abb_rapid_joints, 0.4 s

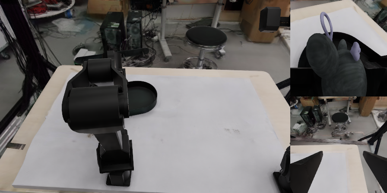R joints 0 71 75 -44 -1 1, 356 -229 280, 77 1 -64, 0 -100 -1, 86. L joints 10 70 24 -7 -23 -42, 264 343 41, 49 48 -73, 81 -56 18, 36. Camera -254 141 553, 72 5 -69, 6 -100 0
T_ROB_R: MoveAbsJ [-0.3,70.6,75.1,-44.5,-0.9,0.5], vmax, fine, tool0;
T_ROB_R: g_MoveTo 86.0;
T_ROB_L: MoveAbsJ [9.6,69.5,23.8,-6.6,-22.9,-41.6], vmax, fine, tool0;
T_ROB_L: g_MoveTo 35.7;

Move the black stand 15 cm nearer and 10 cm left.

T_ROB_L: MoveAbsJ [9.8,70.6,23.3,-4.8,-23.0,-41.3], vmax, fine, tool0;
T_ROB_L: g_MoveTo 70.1;
